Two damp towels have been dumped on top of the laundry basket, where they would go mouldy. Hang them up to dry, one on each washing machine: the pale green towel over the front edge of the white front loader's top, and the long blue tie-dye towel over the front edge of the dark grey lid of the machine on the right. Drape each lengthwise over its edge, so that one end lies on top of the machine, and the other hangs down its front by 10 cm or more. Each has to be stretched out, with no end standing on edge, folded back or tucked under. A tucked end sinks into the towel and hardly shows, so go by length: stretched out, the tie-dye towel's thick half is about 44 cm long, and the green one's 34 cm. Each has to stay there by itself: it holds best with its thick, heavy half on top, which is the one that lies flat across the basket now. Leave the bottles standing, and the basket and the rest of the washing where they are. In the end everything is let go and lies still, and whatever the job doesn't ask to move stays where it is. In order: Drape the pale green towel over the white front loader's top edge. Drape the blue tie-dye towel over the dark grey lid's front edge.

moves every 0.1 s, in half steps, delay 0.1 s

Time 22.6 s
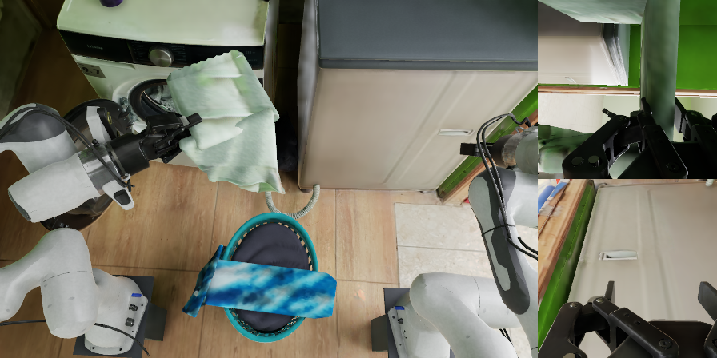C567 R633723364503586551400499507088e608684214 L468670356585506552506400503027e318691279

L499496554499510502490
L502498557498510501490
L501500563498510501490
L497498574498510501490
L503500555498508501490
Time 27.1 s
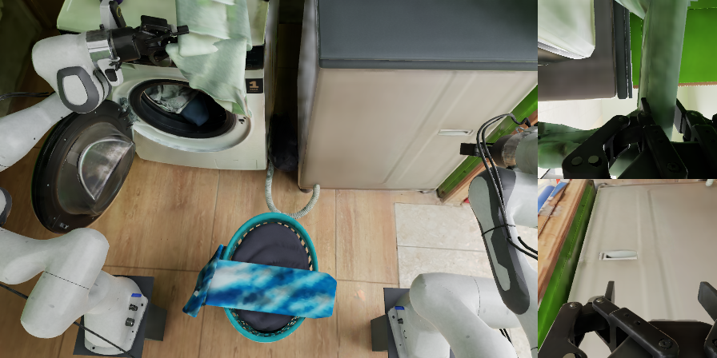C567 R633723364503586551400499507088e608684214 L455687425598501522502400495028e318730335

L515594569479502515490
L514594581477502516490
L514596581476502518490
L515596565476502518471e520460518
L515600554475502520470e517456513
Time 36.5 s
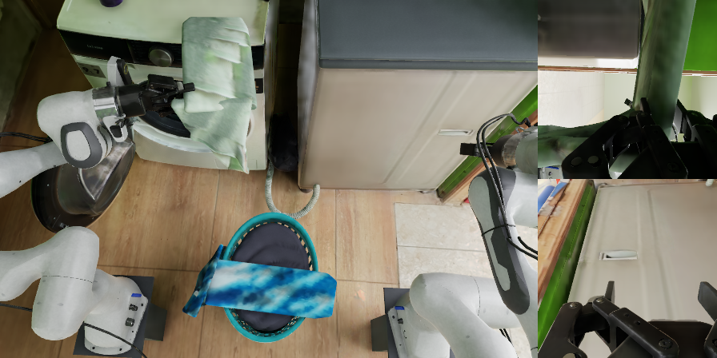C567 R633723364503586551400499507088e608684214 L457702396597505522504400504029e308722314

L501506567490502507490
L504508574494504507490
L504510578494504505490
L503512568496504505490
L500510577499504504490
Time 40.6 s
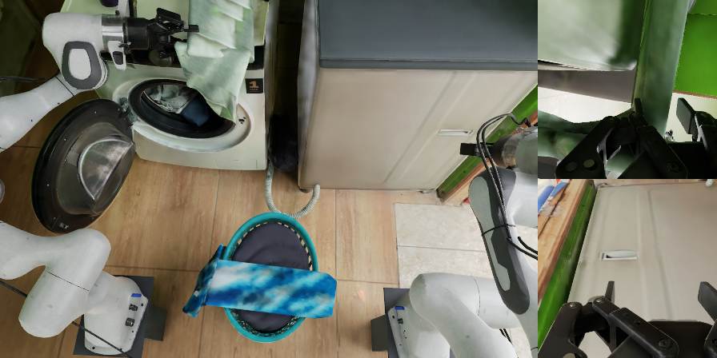C567 R633723364503586551400499507088e608684214 L457699436596524516522403511042e323715338

L493490494508504521500
L493496502506502516500
L491500508502502513500
L491502508501502511500
L493502510502502509500
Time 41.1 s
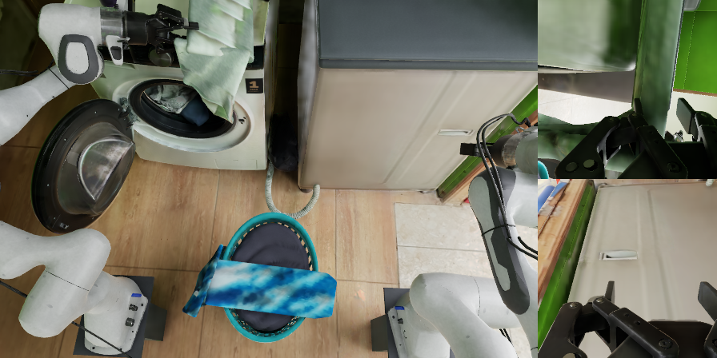C567 R633723364503586551400499507088e608684214 L457697436594529516528404508042e324711337

L494504515502502507500
L496504515502502507500
L495506517502502507500
L494508519502504509500
L495508517502504509500
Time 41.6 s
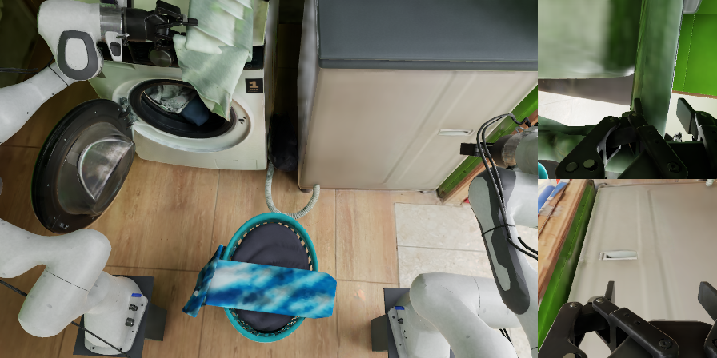C567 R633723364503586551400499507088e608684214 L457697439594529517528404509042e325711338

L494506519504504507500
L494506519504504507500
L494506519504504507500
L494506519504504507500
L494506519504504507500
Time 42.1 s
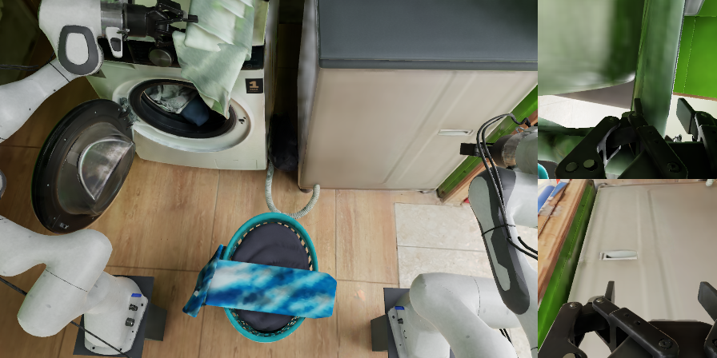C567 R633723364503586551400499507088e608684214 L456697443594529516528404509042e327711341

L495504517504504507500
L495504511504504507500
L496504507504504507500e506492502
L495504503504504507500e504492499
L494504500505504506500
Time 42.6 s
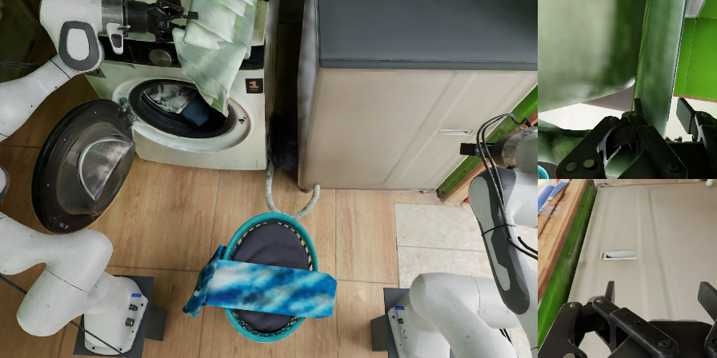C567 R633723364503586551400499507088e608684214 L456697445594530516529405509042e328711342

L494504498503502505500
L494504498503504505500
L494504498503502505500
L496502499
hold
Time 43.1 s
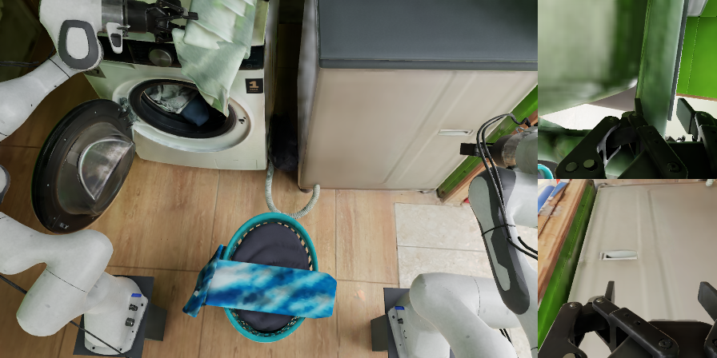C567 R633723364503586551400499507088e608684214 L456698445594531516530405508042e329711342

hold
hold
hold
hold
hold
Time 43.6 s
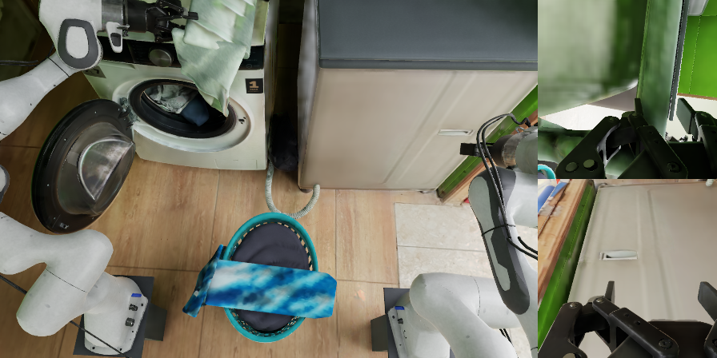C567 R633723364503586551400499507088e608684214 L456698445593532516531405507042e329710342

hold
hold
hold
L499502498498500493460
L501502498500500487460
L501500498500500487461
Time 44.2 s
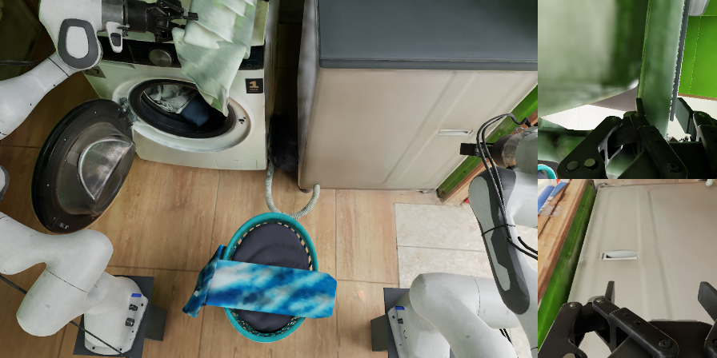C567 R633723364503586551400499507088e608684214 L456698445593532516531405507035e329710342

L504498495501500488470
L504498501501496490471
L504498507503492490471
L505500512505488491490
L504502516504486493490
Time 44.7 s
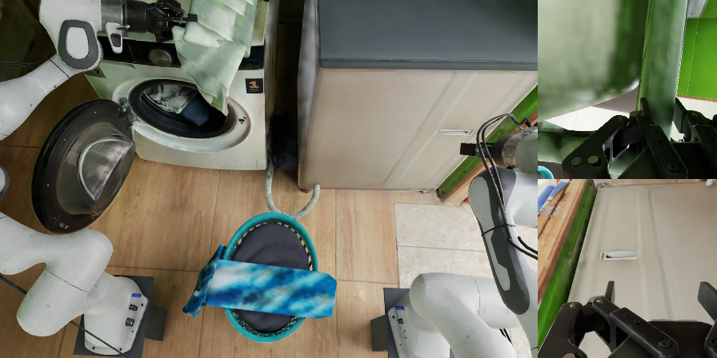C567 R633723364503586551400499507088e608684214 L456698446594530518529405508029e329710342

L503508511502490501490
L502518509500492508490
L500518506500494508490
L500524506497494512514
L500530506496494515514
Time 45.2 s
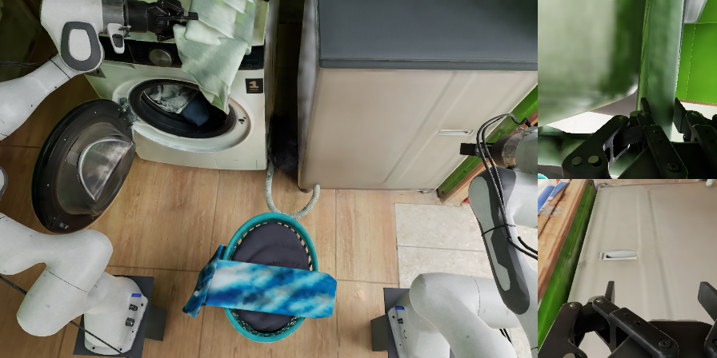C567 R633723364503586551400499507088e608684214 L456698447593530520530405507028e329709341

L498532506495496517514
L498526506496496513508
L498514506495496509500
L498508506496496505500
L499504504497496503500
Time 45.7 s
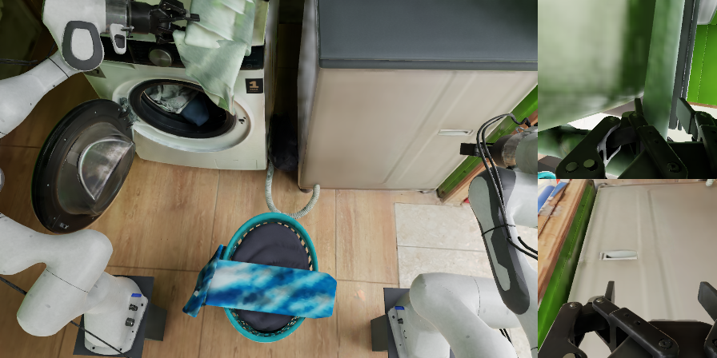C567 R633723364503586551400499507088e608684214 L456701447591536520535407508042e330706341

L499504504
L499502504
hold
hold
hold
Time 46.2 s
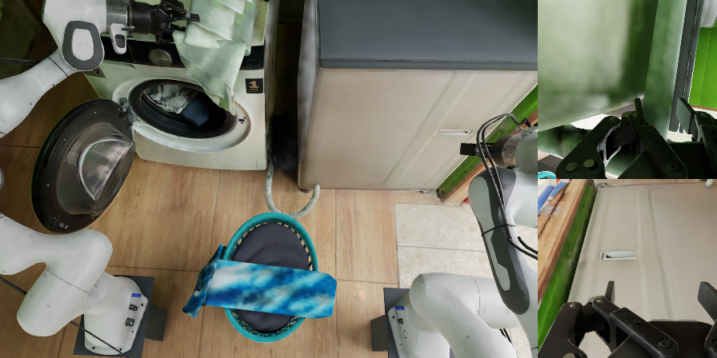C567 R633723364503586551400499507088e608684214 L456702448590537521536407510042e330706341

hold
hold
L479498500
L456496500
L438486499
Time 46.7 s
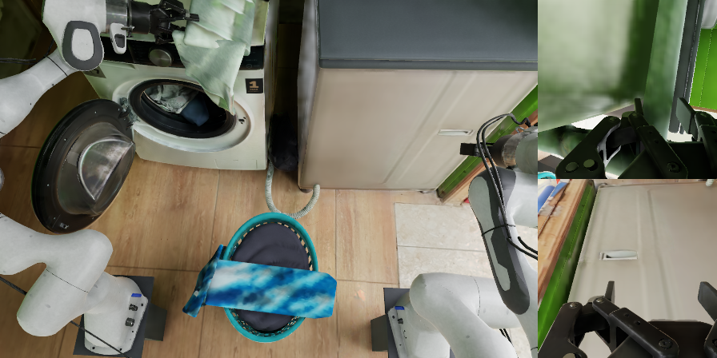C567 R633723364503586551400499507088e608684214 L455702448590538521537407510042e329706340

L426474491
L430446476505500497500
L438424461509498496500
L453424439508496494500
L466438417506492495500e452500430
